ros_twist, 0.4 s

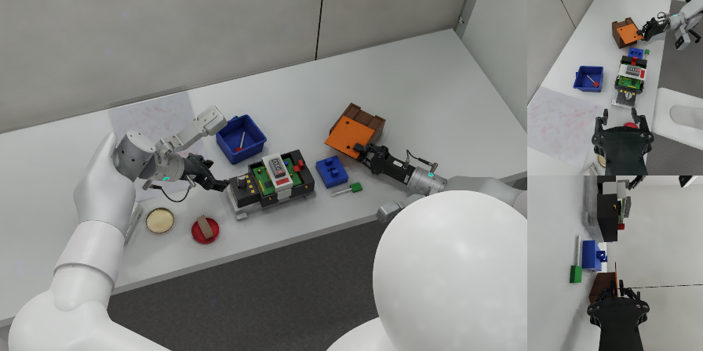R 569 -189 63, 75 66 0, 0 0 100, 12. L 558 159 135, 22 -60 -77, -94 -35 0, 56. Camera -76 235 1119, 51 -15 -84, -28 -96 0

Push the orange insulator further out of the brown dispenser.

right_twist: {linear: {x: 0.000, y: 0.001, z: -0.001}, angular: {x: 0.00, y: 0.00, z: 0.00}}
right_gripper: {position: 0.010}
left_twist: {linear: {x: -0.002, y: -0.116, z: 0.007}, angular: {x: -0.01, y: -0.01, z: -0.24}}
left_gripper: {position: 0.056}
